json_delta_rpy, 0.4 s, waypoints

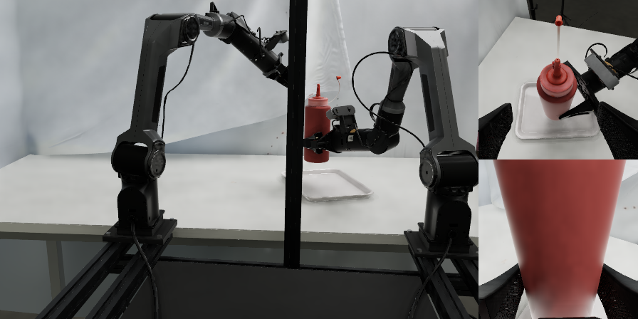R 417 -68 131, 71 68 -19, 69 -72 -1, 69. L 401 0 286, 21 -73 -66, -96 -29 1, 87. Camera -945 -14 419, 96 11 -25, 12 -99 0

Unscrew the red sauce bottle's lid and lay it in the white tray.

{"right": {"position": {"x": -0.1, "y": 0.1, "z": 4.4}, "rotation": {"roll": 0.8, "pitch": -0.3, "yaw": -0.2}, "grip": 0.55}, "left": {"position": {"x": 14.7, "y": -65.5, "z": -34.3}, "rotation": {"roll": 0.2, "pitch": 0.2, "yaw": -2.8}, "grip": 0.86}}
